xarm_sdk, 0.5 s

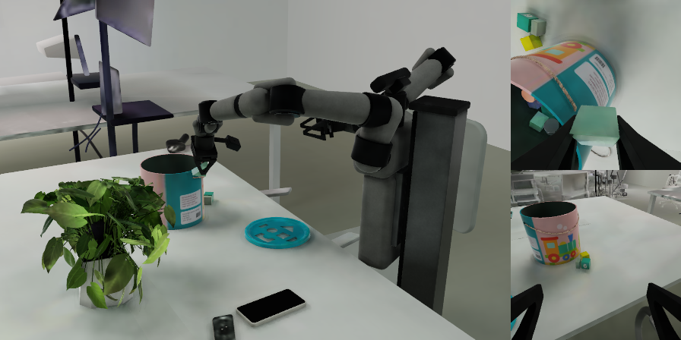R 402 -224 254, 78 61 -15, 62 -79 -1, 89. L 504 205 210, 27 -19 -94, -73 60 -33, 30. Camera -660 1527 845, 55 -76 -34, -81 -59 0
right.set_servo_cartesian([402.0, -224.1, 254.3, -177.5, -81.5, 35.8])
right.set_gripper_position(836)
left.set_servo_cartesian([503.8, 204.6, 210.4, -160.5, 1.3, -129.0])
left.set_gripper_position(286)

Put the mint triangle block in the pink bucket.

right.set_servo_cartesian([401.9, -224.0, 254.0, -177.1, -81.4, 35.4])
right.set_gripper_position(842)
left.set_servo_cartesian([590.8, 190.2, 229.9, -155.3, -5.4, -96.8])
left.set_gripper_position(185)
